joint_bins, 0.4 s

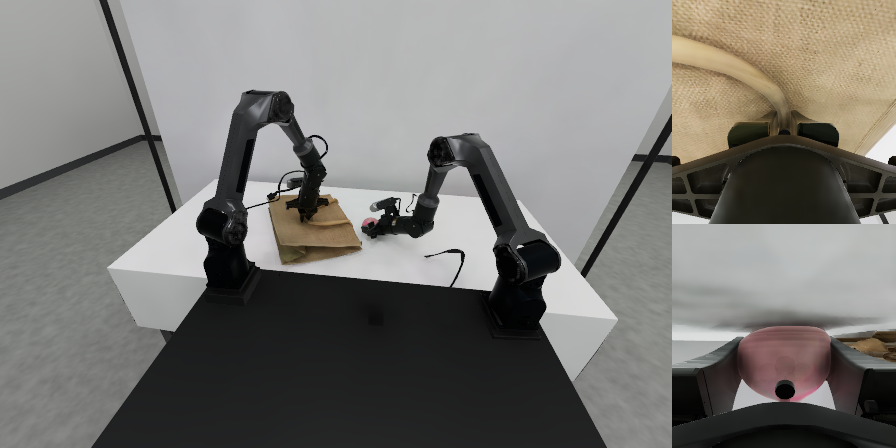R joints 23 144 -57 -17 -54 3, 401 0 21, 61 64 -46, -72 69 1, 57. L joints -23 123 -64 40 34 -85, 374 233 49, 23 26 -94, -51 85 11, 12. Camera -482 -23 577, 84 14 -53, 17 -99 0

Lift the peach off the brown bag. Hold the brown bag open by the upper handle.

130 120 133 130 131 129 128 128 122 130 128 129 136 13
